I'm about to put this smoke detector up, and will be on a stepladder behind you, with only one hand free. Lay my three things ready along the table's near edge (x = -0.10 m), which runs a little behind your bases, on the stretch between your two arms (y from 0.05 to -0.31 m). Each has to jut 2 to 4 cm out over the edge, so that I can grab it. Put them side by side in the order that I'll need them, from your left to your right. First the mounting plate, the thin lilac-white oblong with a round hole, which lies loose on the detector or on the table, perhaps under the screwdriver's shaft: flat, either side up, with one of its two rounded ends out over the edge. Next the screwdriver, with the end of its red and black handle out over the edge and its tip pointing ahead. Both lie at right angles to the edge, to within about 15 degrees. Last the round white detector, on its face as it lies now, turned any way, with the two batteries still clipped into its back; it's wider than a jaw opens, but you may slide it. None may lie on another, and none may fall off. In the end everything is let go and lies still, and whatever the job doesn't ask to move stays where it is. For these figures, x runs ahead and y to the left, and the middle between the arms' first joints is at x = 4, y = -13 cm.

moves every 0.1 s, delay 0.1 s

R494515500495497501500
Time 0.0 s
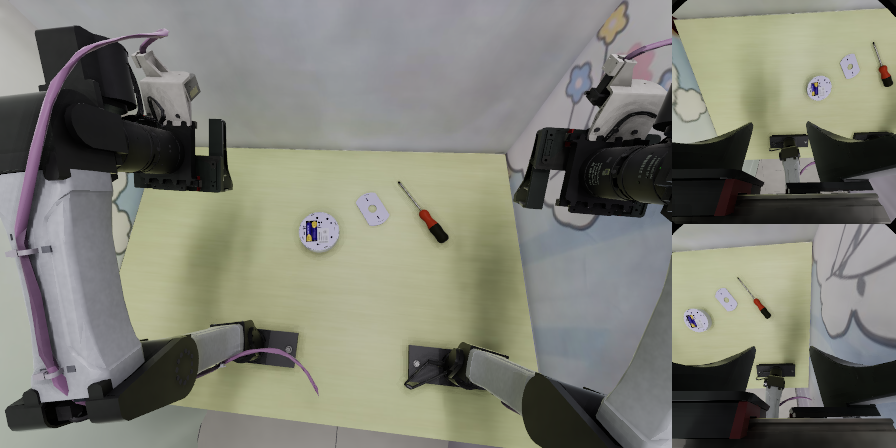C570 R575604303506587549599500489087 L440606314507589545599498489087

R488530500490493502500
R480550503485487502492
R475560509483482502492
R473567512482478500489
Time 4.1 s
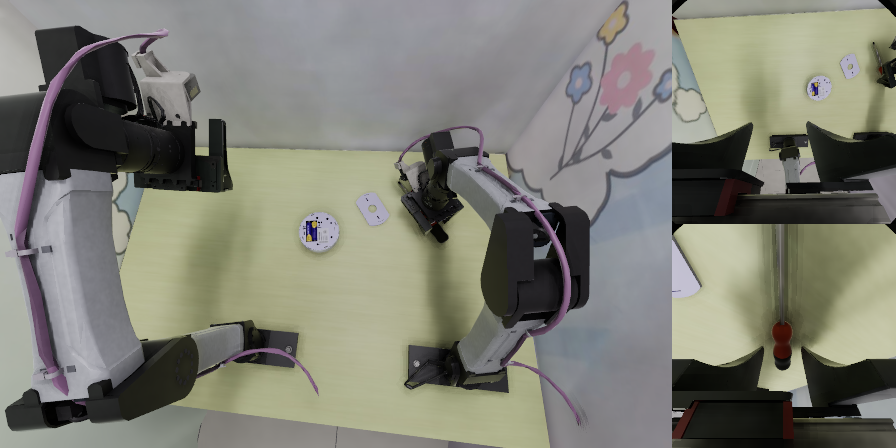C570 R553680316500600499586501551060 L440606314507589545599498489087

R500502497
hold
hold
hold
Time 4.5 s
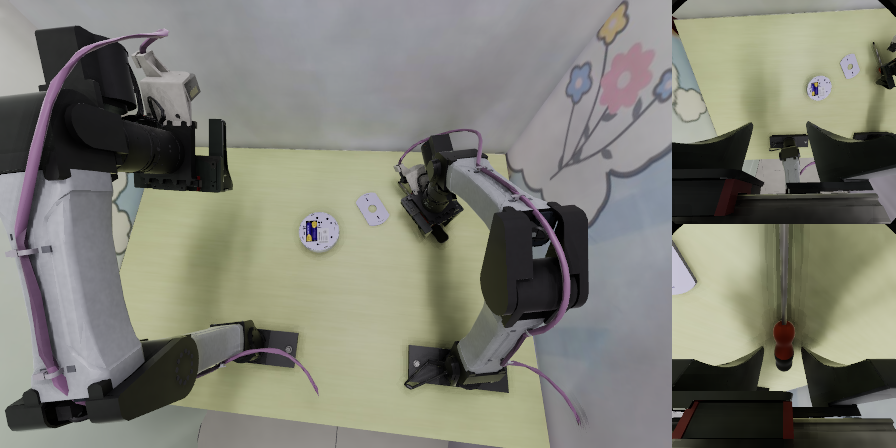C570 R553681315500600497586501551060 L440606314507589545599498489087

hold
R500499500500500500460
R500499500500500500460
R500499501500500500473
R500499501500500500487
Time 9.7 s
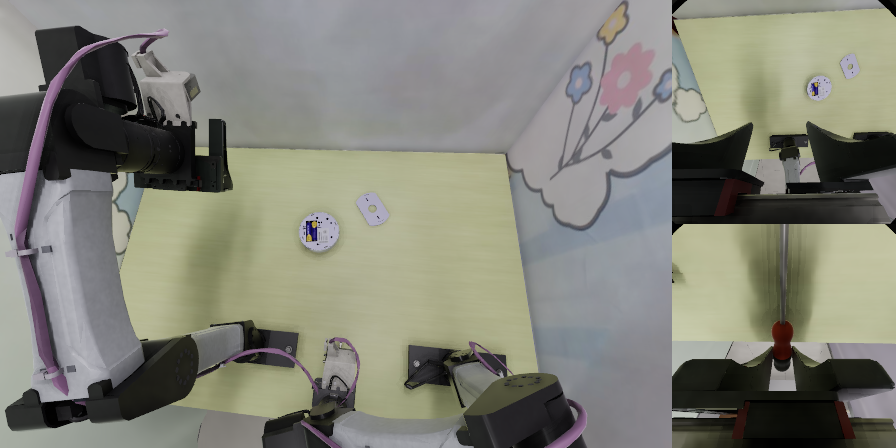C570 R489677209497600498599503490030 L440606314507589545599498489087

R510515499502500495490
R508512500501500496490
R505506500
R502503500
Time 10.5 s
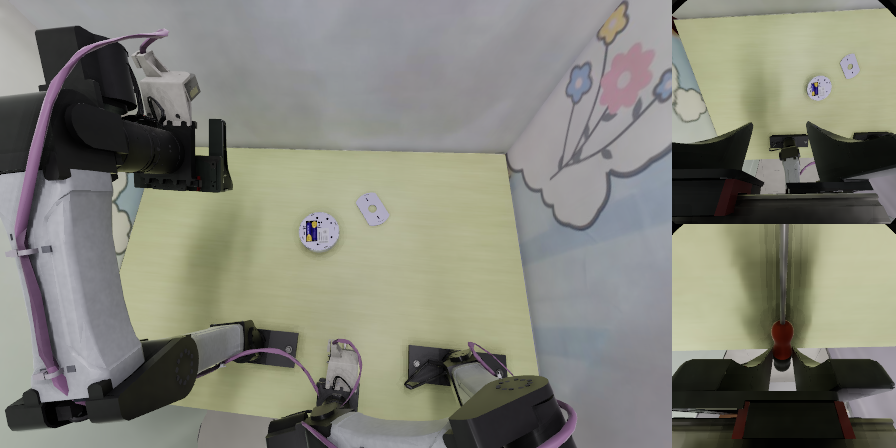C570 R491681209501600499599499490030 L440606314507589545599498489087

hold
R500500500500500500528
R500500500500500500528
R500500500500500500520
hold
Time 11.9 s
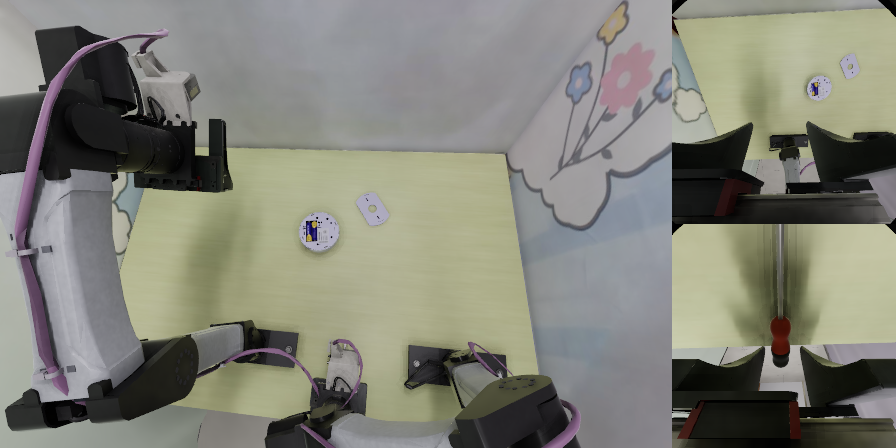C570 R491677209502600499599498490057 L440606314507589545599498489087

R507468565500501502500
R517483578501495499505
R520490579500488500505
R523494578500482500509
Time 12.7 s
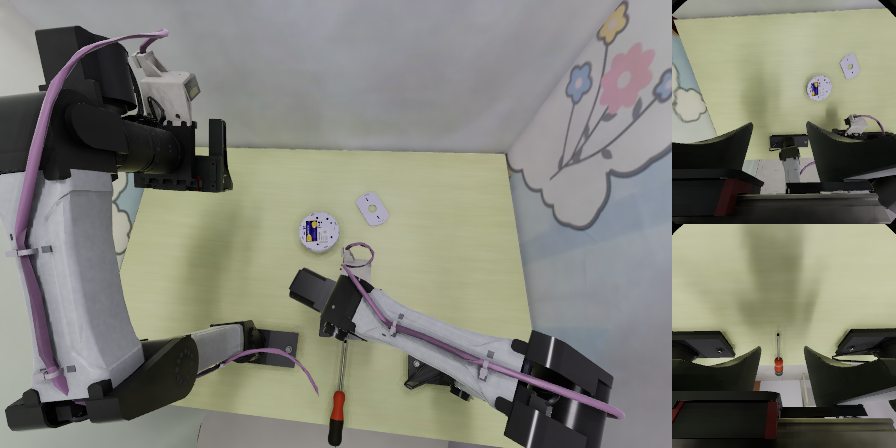C570 R500669256501600497600498493071 L440606314507589545599498489087

R516494585502475502507
R518495585502475502509
R519494585503476502506
R518494587503476502505
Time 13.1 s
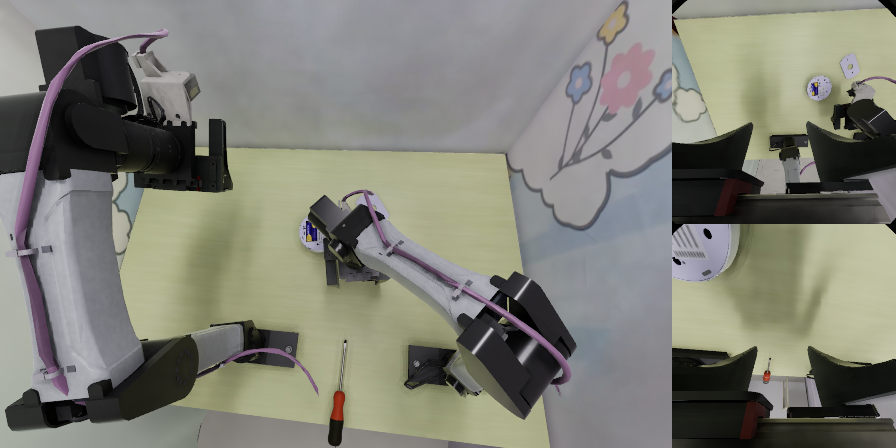C570 R504669283500600498600500509083 L440606314507589545599498489087

R518495588504477501500
R519496589504478501500
R520496589505479501500
R522495572502478500500
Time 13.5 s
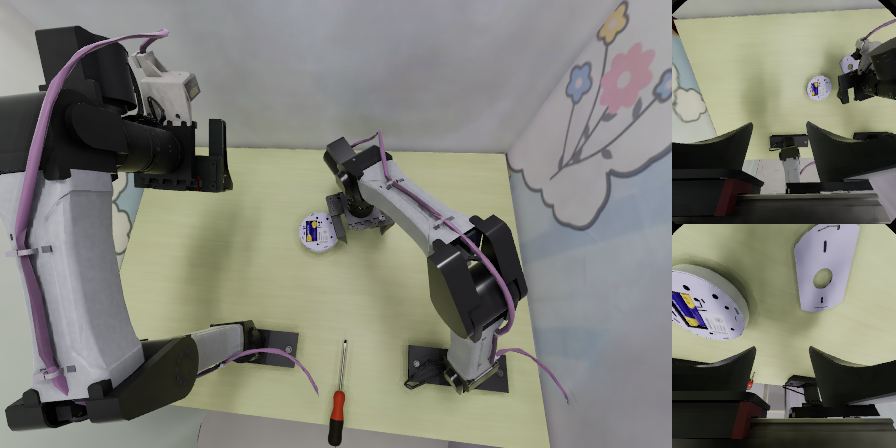C570 R508670312499600499596501527086 L440606314507589545599498489087

R524494554498478498500
R518494530498483498500
R510496519501488500500
R507495509501493501500
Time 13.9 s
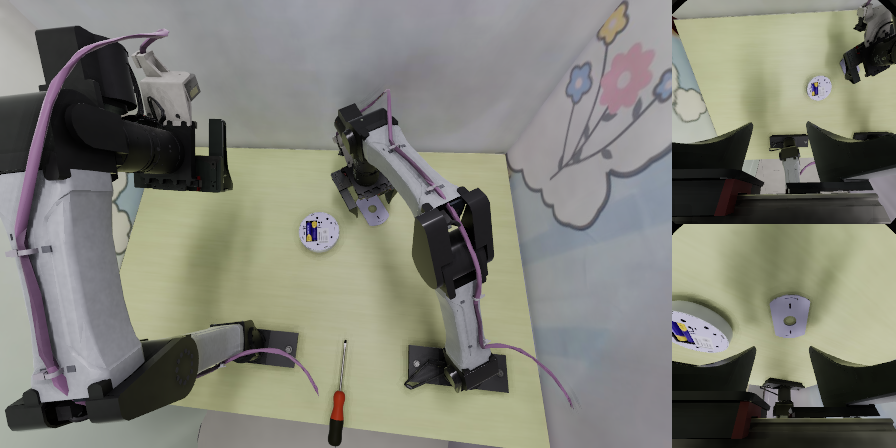C570 R514670327501600497590501543086 L440606314507589545599498489087

R505494508501497501500
R505495507
R505495507
R504498505
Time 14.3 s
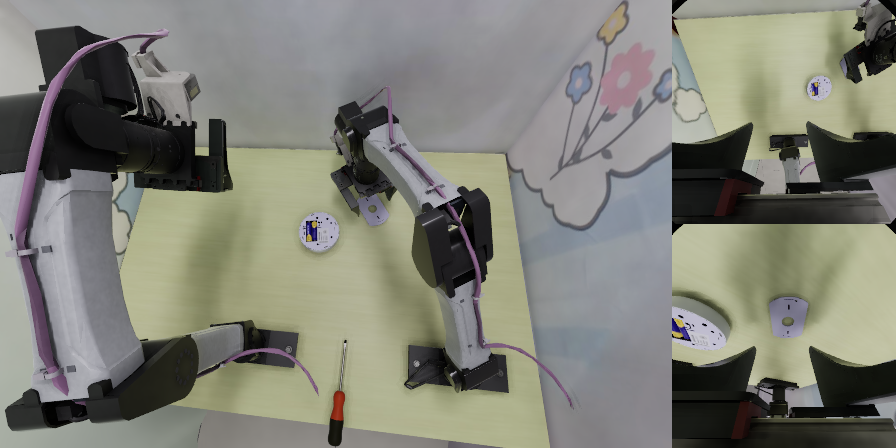C570 R514669328501600498588501547086 L440606314507589545599498489087

R503499503
hold
hold
hold
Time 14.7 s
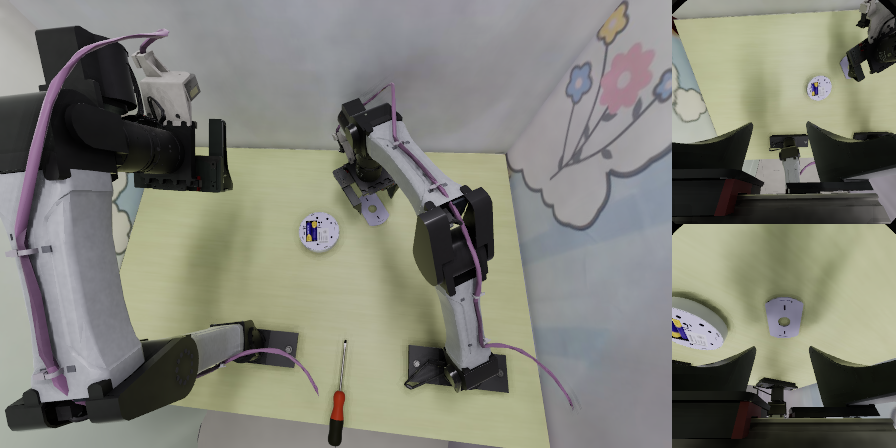C570 R515668329500600498588501547086 L440606314507589545599498489087

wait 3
R502509495498500499500
R505517491496500498500
R506527488495501498500
R506534491496501498500
R503532495498501499500
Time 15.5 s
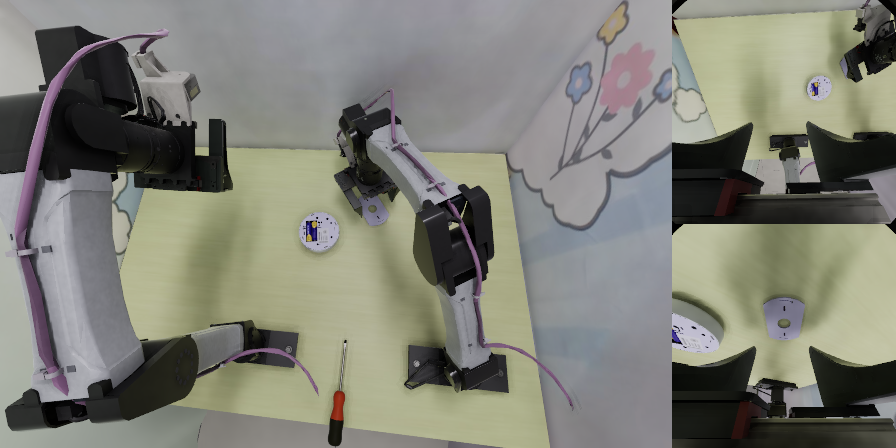C570 R516673328501600496588501547086 L440606314507589545599498489087

R501528497500501500500
R500522499
R500518499501501500500
R500513498
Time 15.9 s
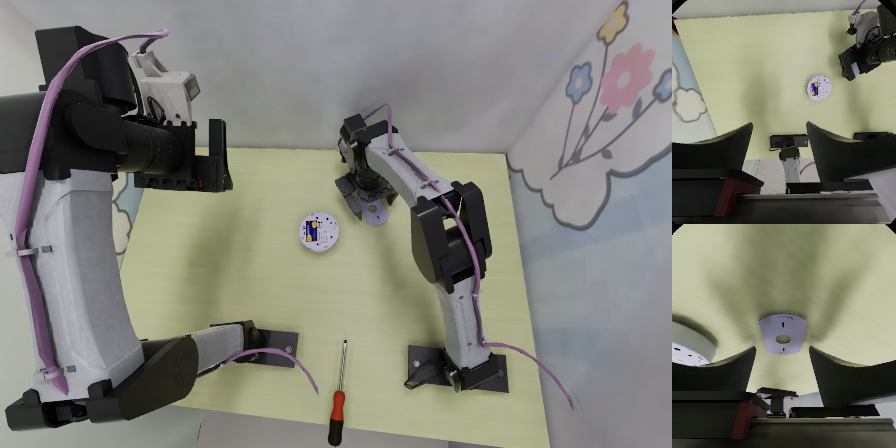C570 R516680329500600498589501547086 L440606314507589545599498489087

R502510495
R502507494
R502507494
R501506495
R501506495
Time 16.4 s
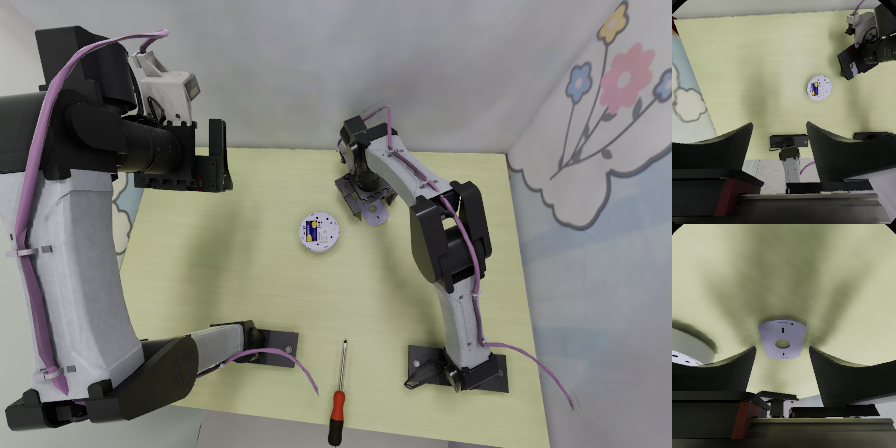C570 R516682329500600498589501547086 L440606314507589545599498489087

R501504496
R500503497
R501503497
R501503497
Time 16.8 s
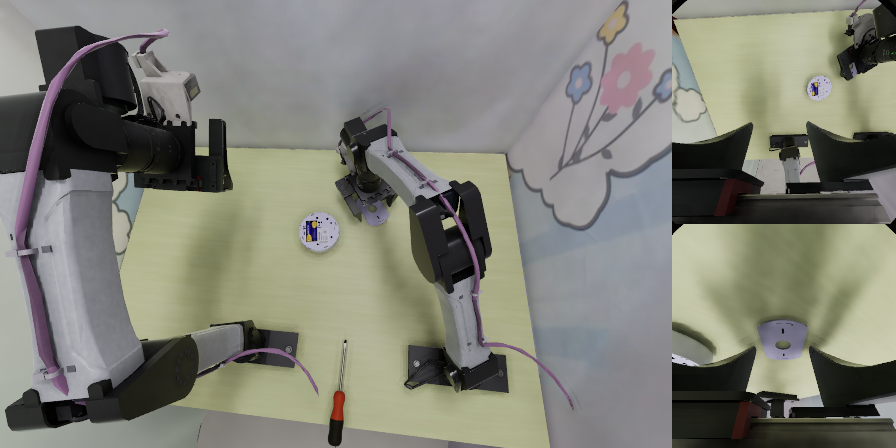C570 R516682329500600498589501546086 L440606314507589545599498489087

R501503497
R501503497
R501503497
R501503497
R501503497
R501503497
R501503497
R501503497499500500462
R501503497499500500462
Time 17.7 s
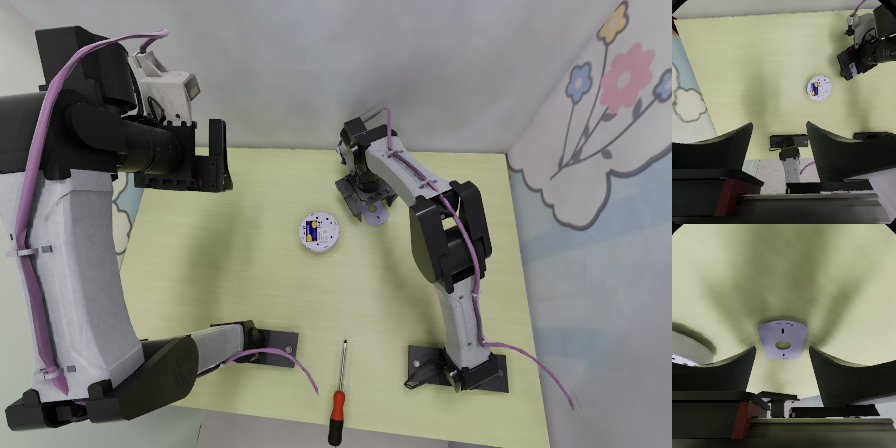C570 R516682329500600498589500546079 L440606314507589545599498489087

R501503497499500500477
R501501497498500500488
R501501496498500500488
R501502497499499499488
R499488503501499501490
R496475508504500502490
R498459504502500501490
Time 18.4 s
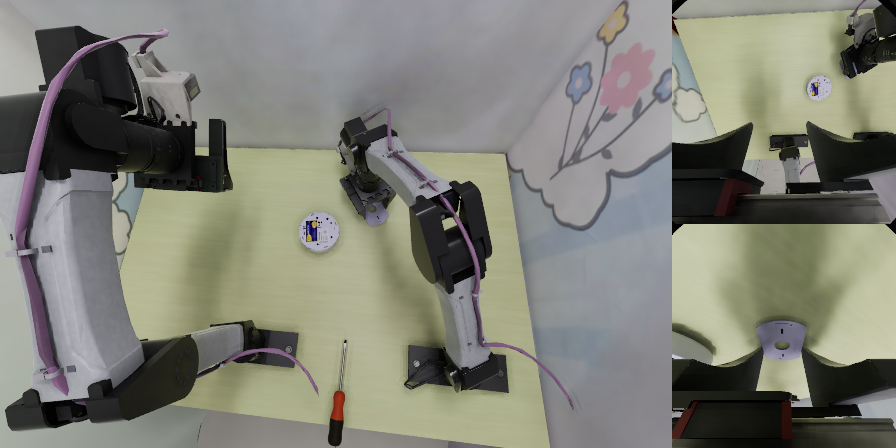C570 R516682329501600498589500546061 L440606314507589545599498489087

R499443501500500500490
R498452504
R495469510506500503490
R497480507505500502490
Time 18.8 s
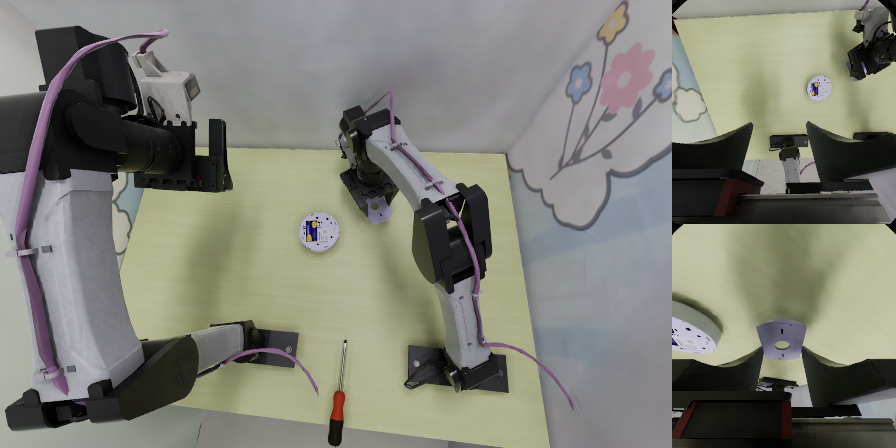C570 R517672327503600494589501546061 L440606314507589545599498489087

R497481506505499502490
R497481506505500502490
R497481506505500502490
R497482506505500502490
R497485505504500502490
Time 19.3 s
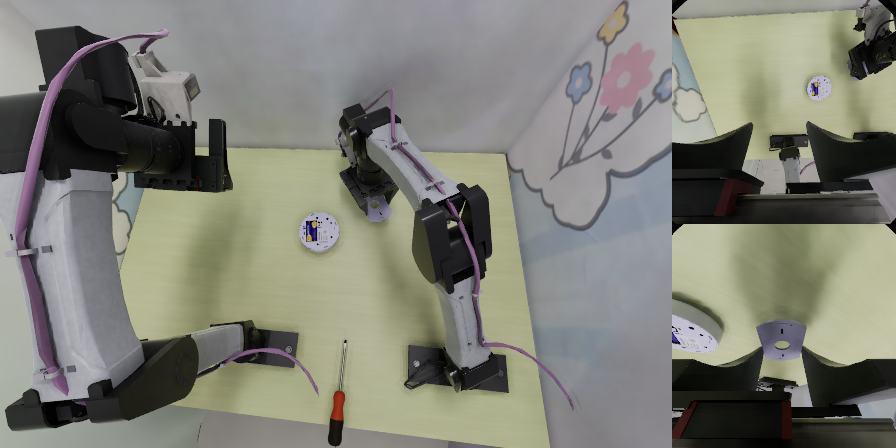C570 R516671328502600495589501546061 L440606314507589545599498489087

R498489503503500502490
R499494501
hold
hold
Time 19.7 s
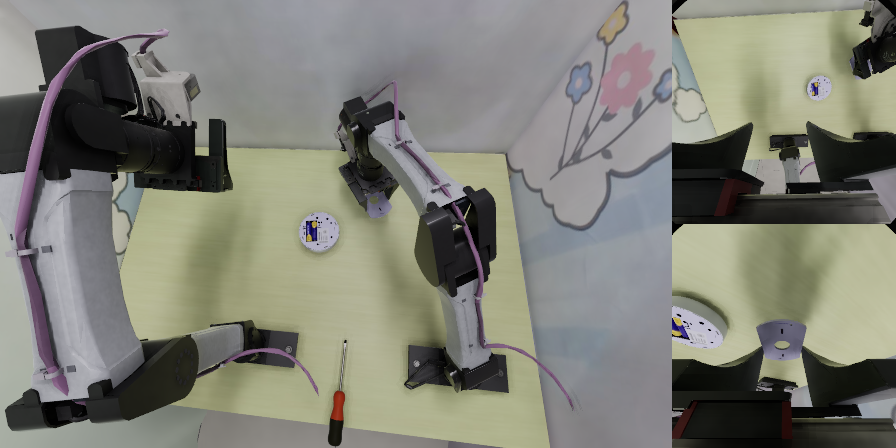C570 R516667329501600498589500546061 L440606314507589545599498489087

R500502499
R500502499
R500502499
R500502499
R500502499
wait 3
R503501478497500498490 L509515498495499500500
R505500456494501497490 L519530496490498499500
R503498435496503497490 L527550499485491500495
R496495427500505499490 L528559503483483502495
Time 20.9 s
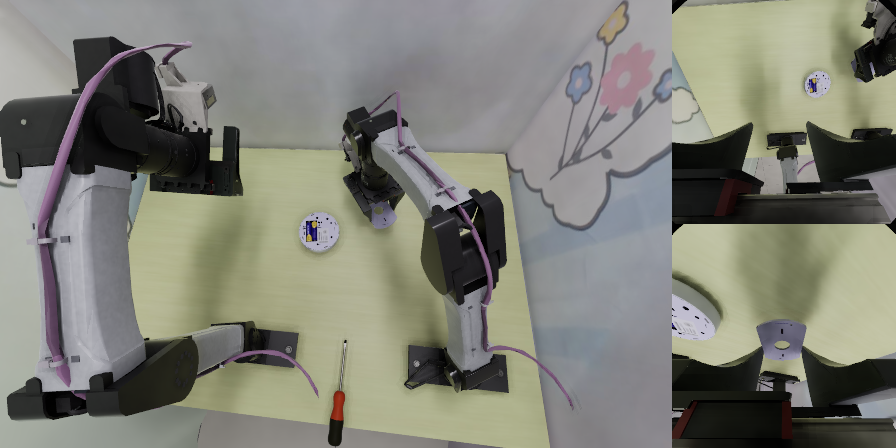C570 R519668320503600492590501544061 L445613314508592538599496488086

R488496422502506500490 L526566507482474503493
R484499424503508500490 L523569512483467504495
R481503426502510500490 L522569513484463504493
R479505425502512500490 L523568512485462503500
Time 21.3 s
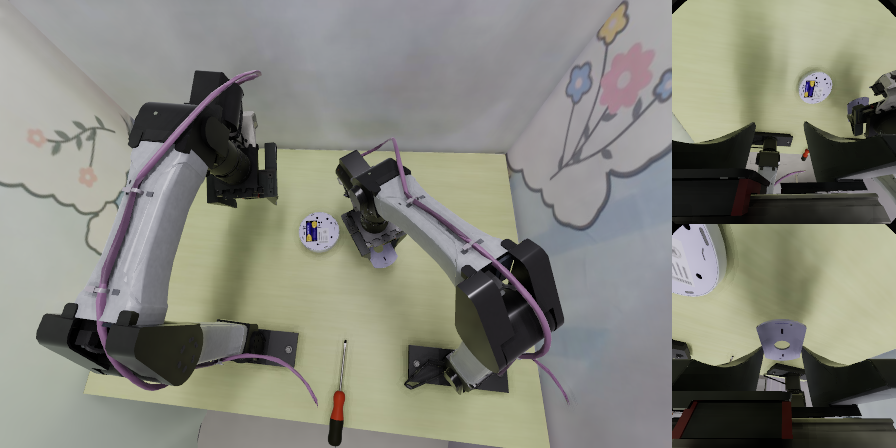C570 R517666298502600495591500542061 L453632316501597522600498504079

R476505425502513500490 L525568512486462502494
R474504425501514500490 L527569511486463500500
R471504426501515500490 L530560514490464496500
R468505426500516500490 L532550516493465493500
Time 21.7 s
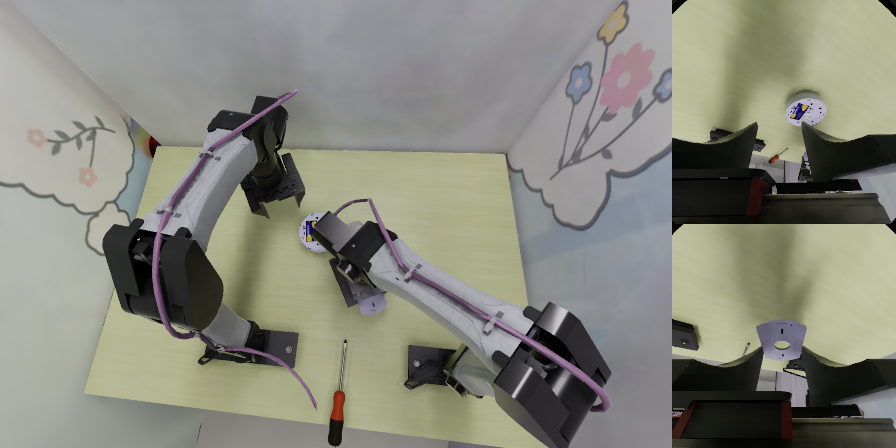C570 R510666272501600498593500537061 L461655321494600505593503537071

R465505426500518500490 L525528510497474493500
R464505427500520499490 L516513503497484495500
R461506429500521499490 L509504499498492498500
R457506431500522499490 L506503499499496499500
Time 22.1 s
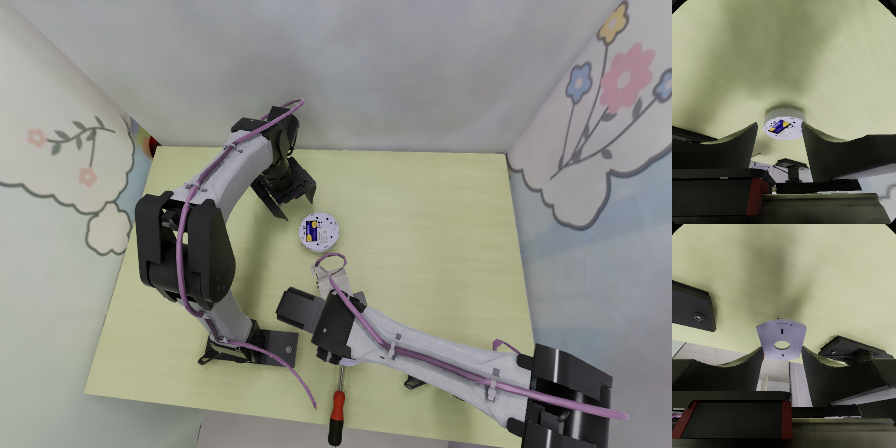C570 R497665244500600498596500528061 L468667325499600499579501562071

R448506434500523499490 L505503499
R442505435501524500490 L504504499
R451516444501524498490 L503503499
R464528452502523495490 L502503499
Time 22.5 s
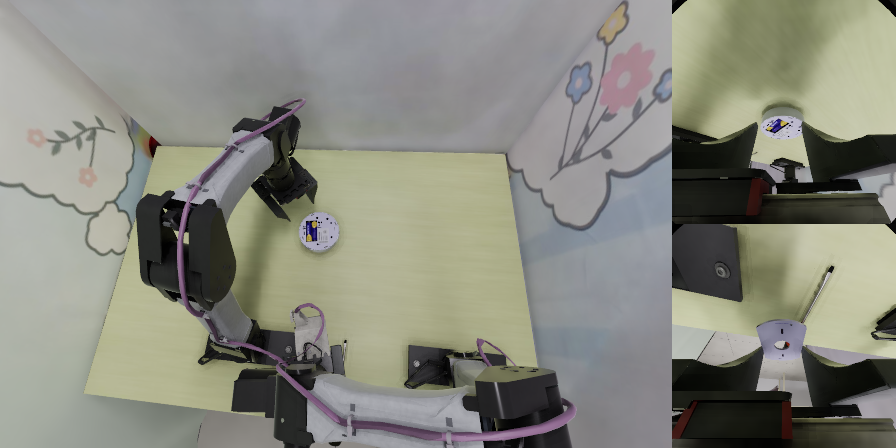C570 R482666221500600498599501513061 L469667325500600499577501564071

R480539472502520493490 L501502499
R490543485503517494490
R489535494502512499490
R489530496502507502490
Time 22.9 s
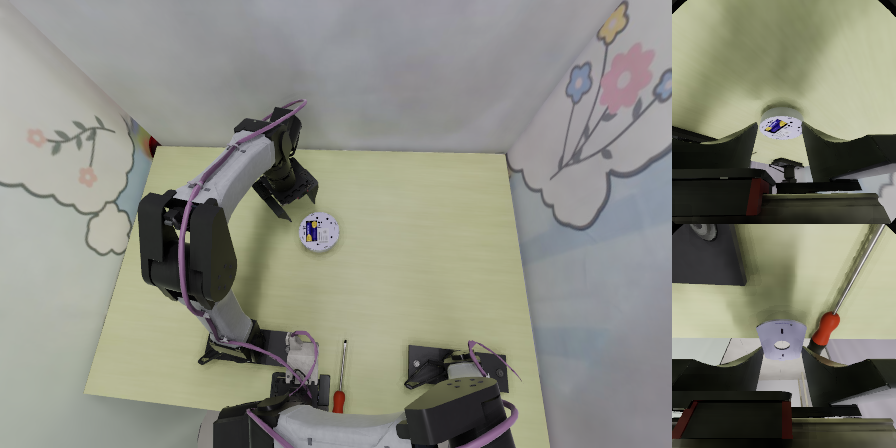C570 R474675212502600498600498494061 L469668325500600498577501564071

R497524497502503499490
R505520498502501496490
R508518499502500496490
R508517499502499496490
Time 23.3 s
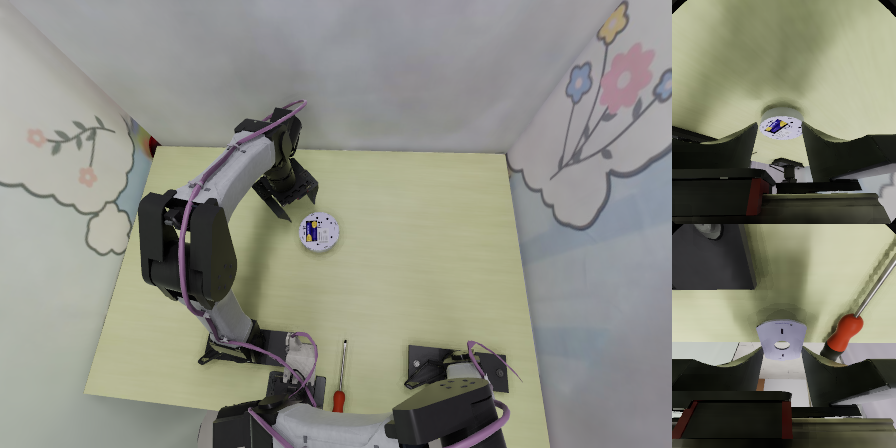C570 R470677211498600497599502489061 L469668325500600498577501564071

R508516499502499496490
R507515498502499496490
R506513499502499496490
R504508500502500498490
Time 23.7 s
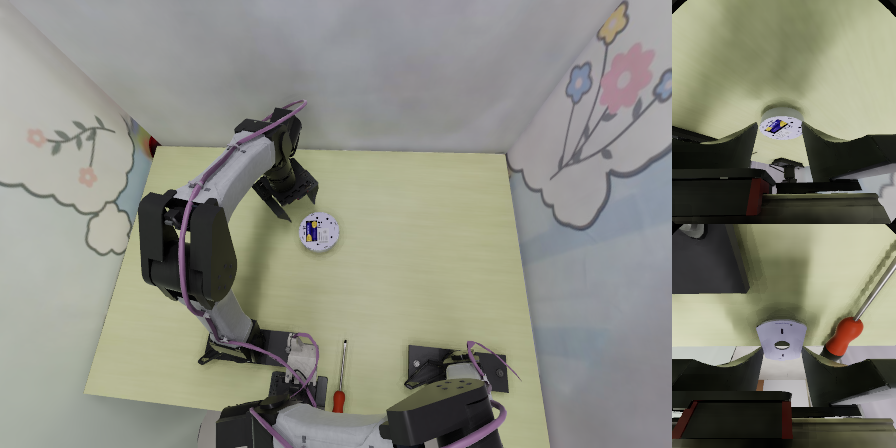C570 R471679211499600498599501490061 L469668325500600498577501564071

R501504501
hold
hold
hold
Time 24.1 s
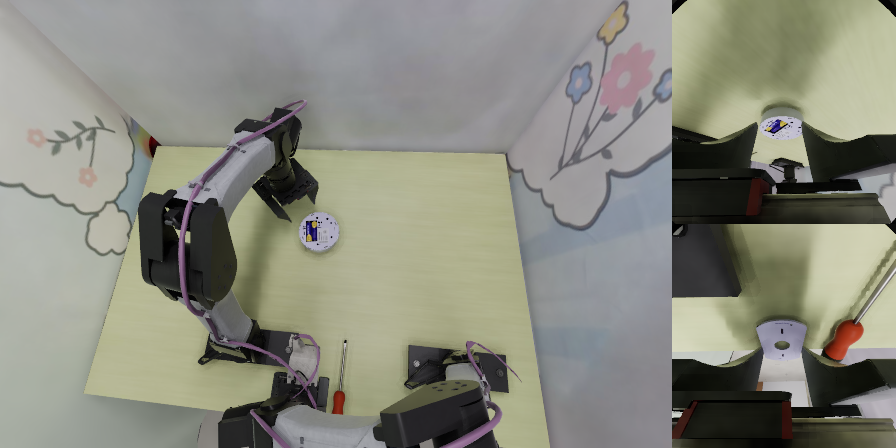C570 R472682211501600499599499490061 L469668325500600498577501564071

hold
hold
hold
R500500500500500500520
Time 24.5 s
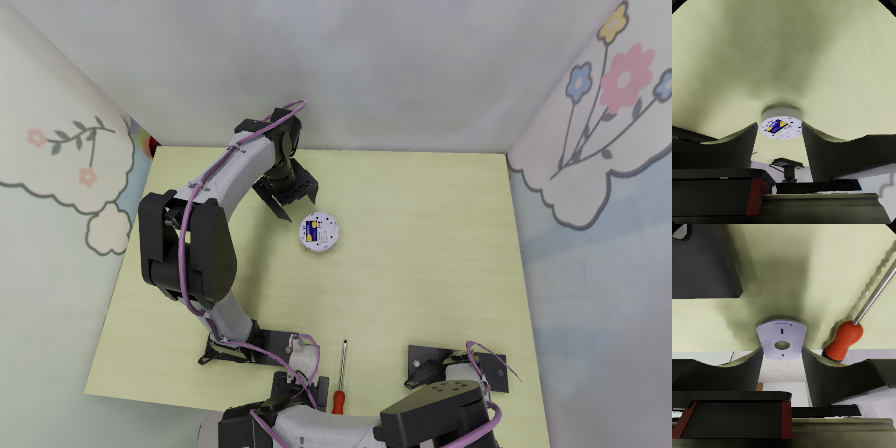C570 R472682211501600499599499490061 L469668325500600498577501564071

R500500500500500500520
R500500500500500500515
hold
hold
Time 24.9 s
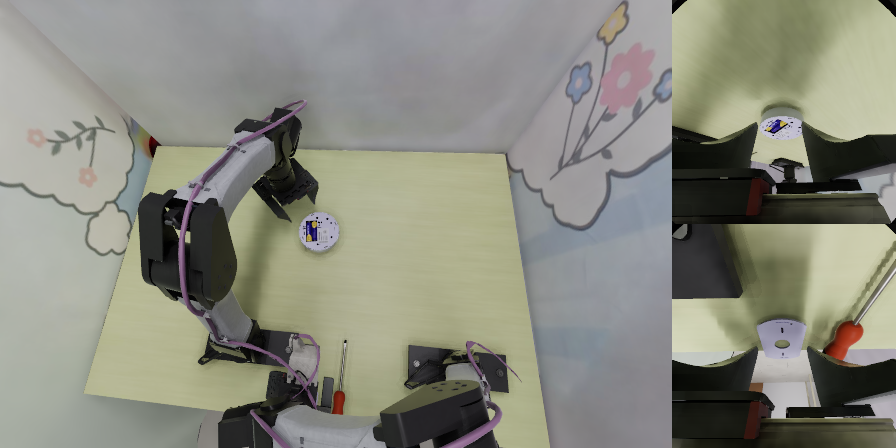C570 R472682211501600499599499490080 L469668325500600498577501564071

hold
R500499500
R499498500
R495489499500500502500
R492481499499500503500
R491465504499500506500
R491450509499501508500
R510449528499503506500 L499510497498500500500
R527454546499504504500 L498521494495500501500
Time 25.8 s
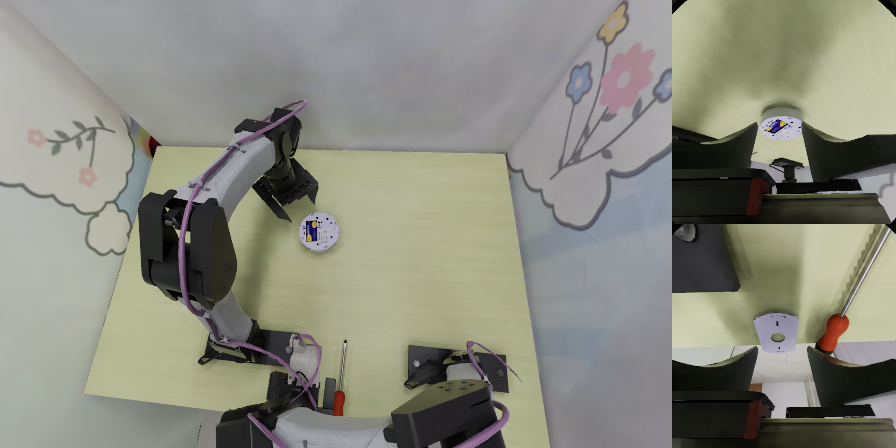C570 R474676212502600500599498489080 L469668325500600498577501564071

R543470561500504501500 L498530492495500501500
R552483563500502500500 L499532494497501501500
R552488561 L504522494500501500500
R552488560500497502500 L509513493502502499500
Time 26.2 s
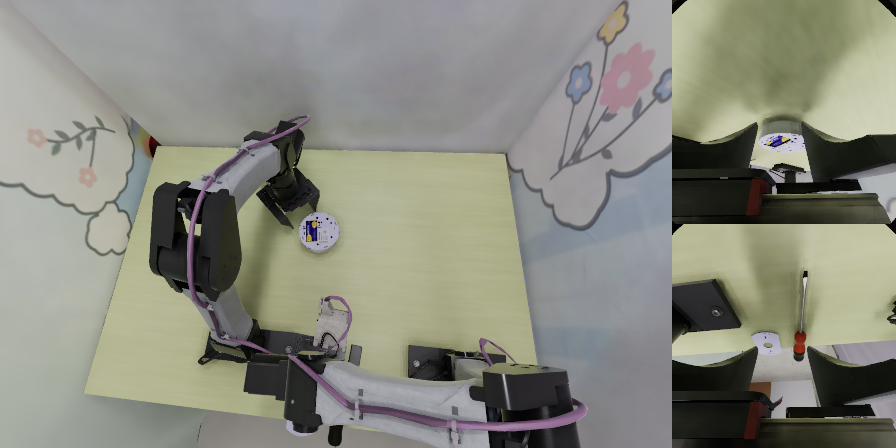C570 R487668231502600499598498480080 L469678323499600495577504564071

R553488558500496503500 L513505490
R556489555501495502500 L515499488
R559490553501494502500 L521494479502500499500
R561491551501493502500 L526494469502501499500
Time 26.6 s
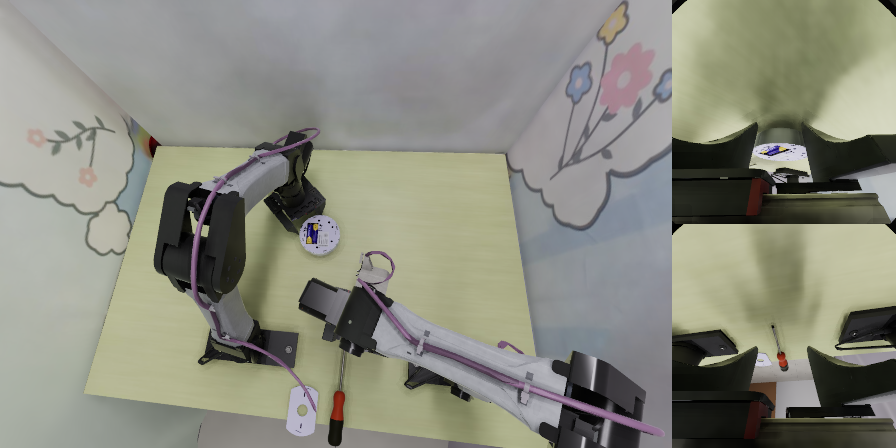C570 R504665252500600499597499474080 L473682320499600496579503561071

R564491549501492501500 L532494458
R566491546500490500500 L536494455501500500500
R567491543500489500500 L538494454
R567490542501488501500 L539495456502497499500
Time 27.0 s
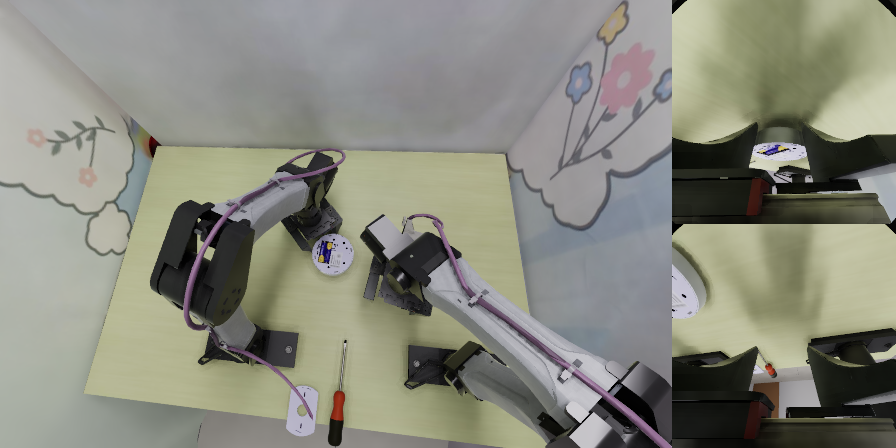C570 R525664269500600498595499470080 L484682306498600496582504557071

R567489543501487501500 L541495459502499498500
R566488545502486501500 L543494460502501498500
R559489539502482501500 L545495460501509498500
R552490532502478501500 L545494459501515498500
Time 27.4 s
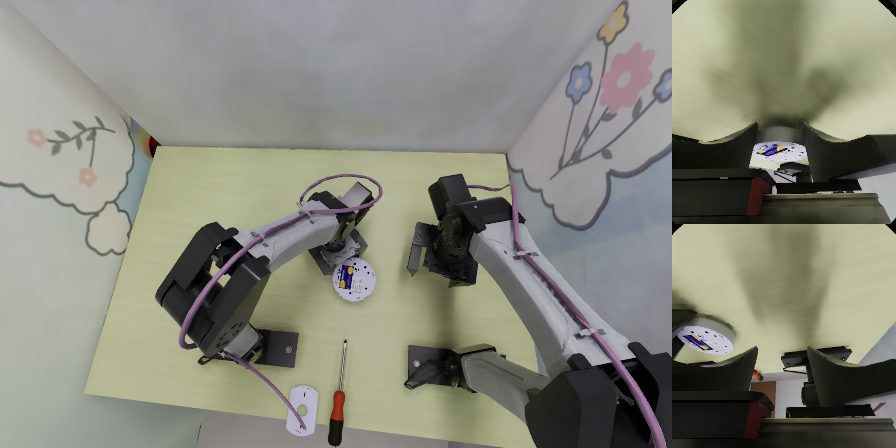C570 R547663283500600497596499473080 L497682291497600498586503551071

R532491520502481501500 L542494458501521498500
R517491511502486501500 L540495456500526498500
R507491506502491502500 L535494454500529498500
R505492506503496502500 L529495450500532498500
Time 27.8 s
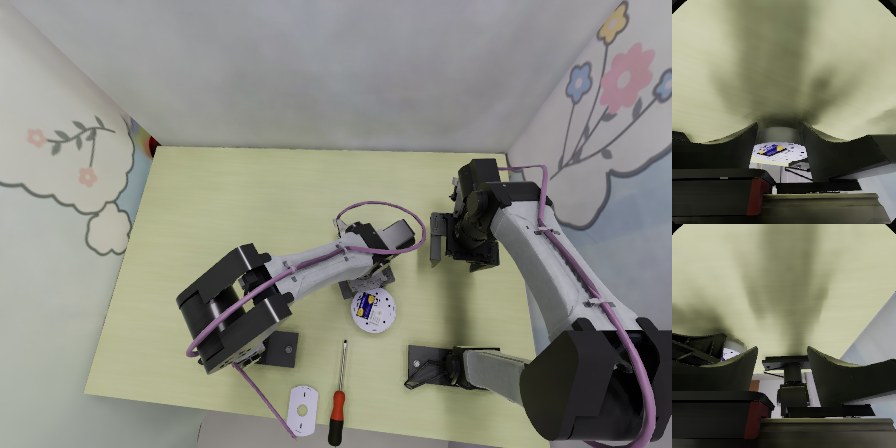C570 R557663288501600496599499488080 L510682275498600499596503527071

R503492506503498501500 L520495446500531498500
R502492506 L514494445500528498500
R501493505 L503495443499520499500
R501495503 L496495443499514499500
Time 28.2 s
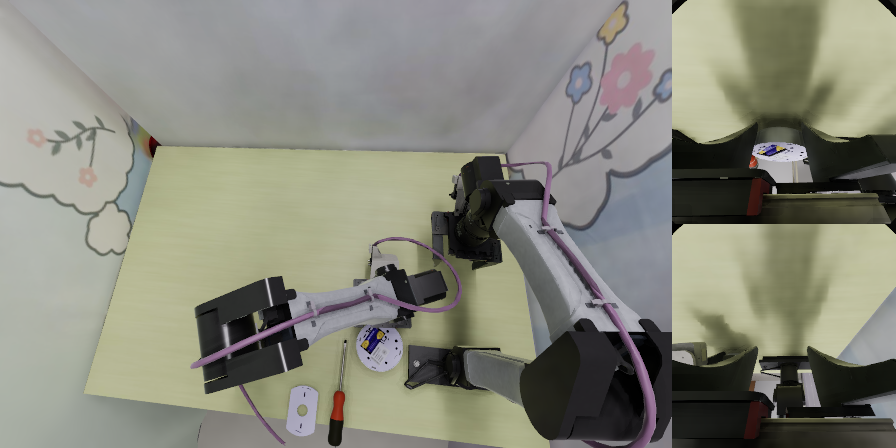C570 R558662289501600498600499491080 L516682256497600500600503493071

R500497501 L493495443499506499500
R500500500500500500500 L500500500500500500500
L500500500500500500500
L501501521501495501500
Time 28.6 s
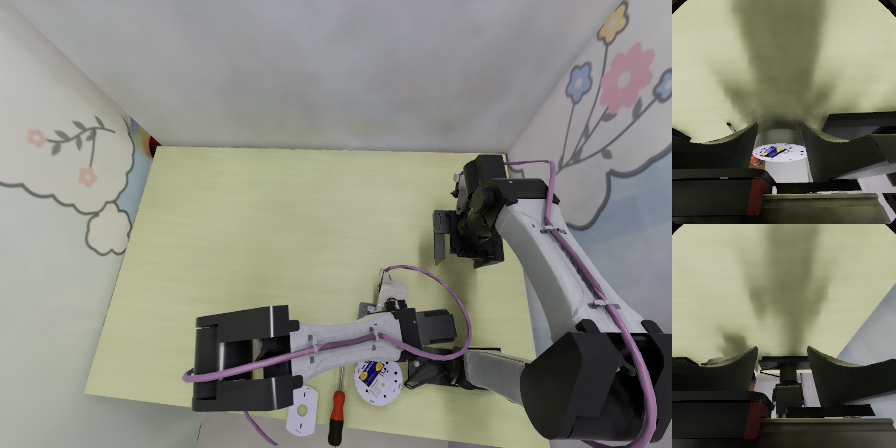C570 R558661289501600498600499491080 L516681244498600499598502483071

L502499509503499500500
L502499507
L502499507
L503495503503500499500
L503492498504501498500
L502491493505500498500
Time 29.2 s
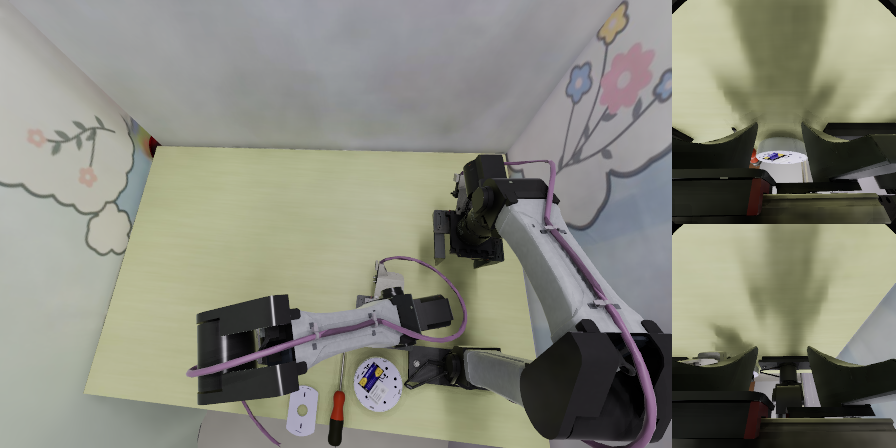C570 R558661289501600498600499491080 L516682248497600497599502488071

L502490488504500497500
L501490484503498497500
L500491483502497498500
L499491483502497498500
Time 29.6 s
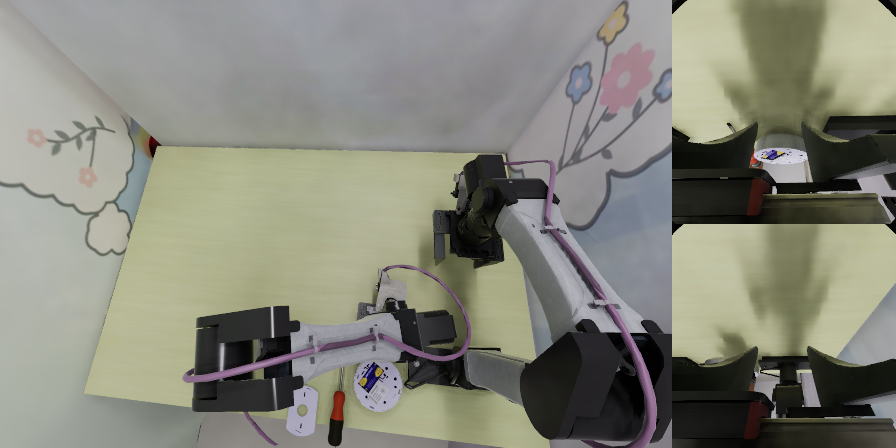C570 R558661289501600498600499491080 L516682244497600501599503485071

L499492482501497498500
L497492479501498498500
L496493475500498498500
L496494473500498498500
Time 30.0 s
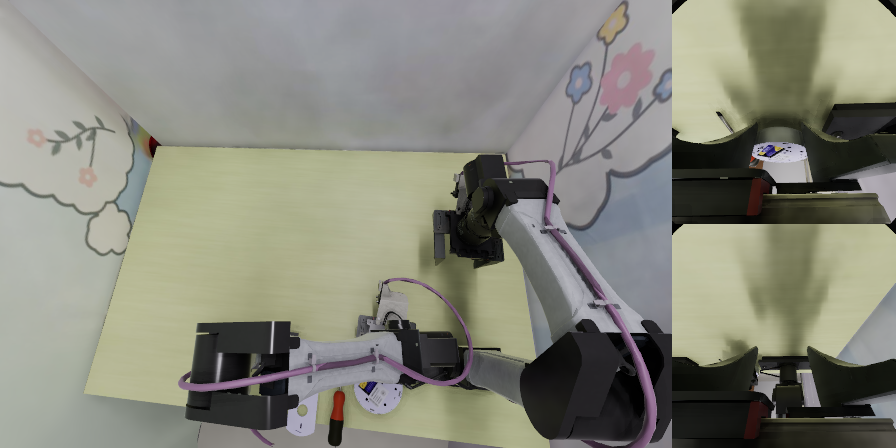C570 R558661289501600498600499491080 L516682237497600502599503485071

L497494473500497498500
L498494476500496498500
L498495479499495498500
L499495484499495498500
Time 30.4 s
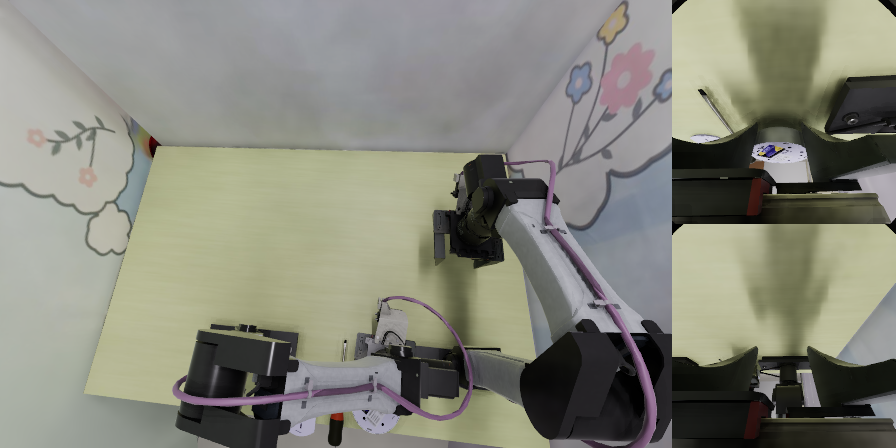C570 R558661289501600498600499491080 L515682229498600503599503484071

L499495486499495498500
L499495487499496498500
L499495488499496499500
L499495491499497499500
